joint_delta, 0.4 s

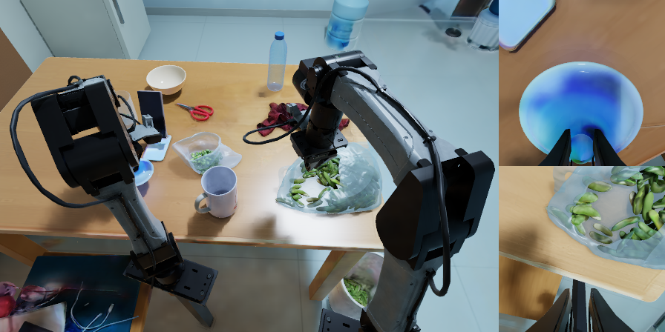R joints 36 110 109 -89 0 -2, 285 -19 188, 0 0 -100, 63 -78 0, 15. L joints 45 99 70 -63 0 72, 210 443 82, -2 -1 -100, -45 -89 2, 17. Camera -124 -6 698, 57 19 -80, 32 -95 0

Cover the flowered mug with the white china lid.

R500500500500500500501 L500482529462500500487
